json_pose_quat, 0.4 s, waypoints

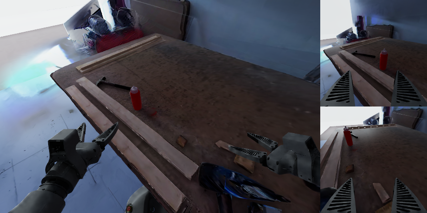R 325 -315 159, 70 41 -58, 50 -86 0, 110. L 353 258 238, 93 0 -36, 1 -100 1, 119. Base. Camera 67 24 660, 68 0 -74, 0 -100 0
{"right": {"position": [0.325, -0.315, 0.159], "rotation": [0.121, -0.858, -0.231, -0.443], "gripper": 0.110}, "left": {"position": [0.353, 0.258, 0.238], "rotation": [0.001, 0.826, 0.005, 0.564], "gripper": 0.119}, "base": [0.000, 0.000, 0.000]}

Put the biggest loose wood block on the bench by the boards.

{"right": {"position": [0.314, -0.360, 0.105], "rotation": [0.159, -0.841, -0.413, -0.312]}}
